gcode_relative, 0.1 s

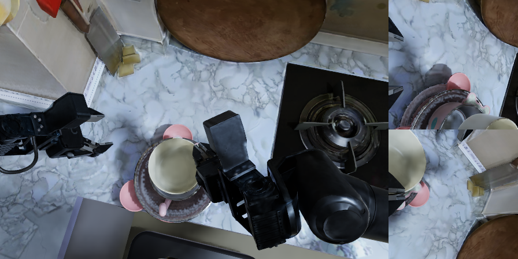R 315 50 190, 49 49 -72, 62 -78 -11, 3. L 329 274 133, 40 -46 -79, -84 -52 -12, 58. Camera 167 33 782, 31 7 -95, 21 -98 0

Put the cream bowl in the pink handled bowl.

T1 G91 G1 X-0.1 Y-0.2 Z0.3 A0.0 B0.0 C0.0 S0.0
T2 G91 G1 X0.0 Y0.0 Z0.0 A0.0 B0.0 C0.0 S58.9
